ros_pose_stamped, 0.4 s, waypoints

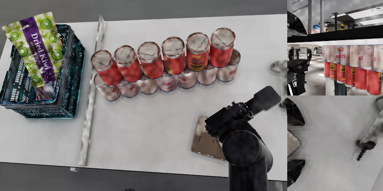R 375 -375 20, 18 -32 -93, -87 -49 0, 71. L 169 -25 16, 84 -54 0, 0 0 100, 50. Camera 145 -206 866, 38 16 -91, 3 -99 -16
right_pose: {position: {x: 0.3753, y: -0.3749, z: 0.0198}, orientation: {x: 0.849, y: -0.495, z: 0.162, w: 0.095}}
right_gripper: {position: 0.0707}
left_pose: {position: {x: 0.1693, y: -0.0250, z: 0.0164}, orientation: {x: 0.621, y: 0.336, z: 0.339, w: 0.622}}
left_gripper: {position: 0.0503}

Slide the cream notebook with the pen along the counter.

right_pose: {position: {x: 0.3709, y: -0.3658, z: 0.0090}, orientation: {x: 0.849, y: -0.493, z: 0.162, w: 0.098}}
right_gripper: {position: 0.0703}
left_pose: {position: {x: 0.1692, y: -0.0250, z: 0.0162}, orientation: {x: 0.621, y: 0.336, z: 0.339, w: 0.622}}
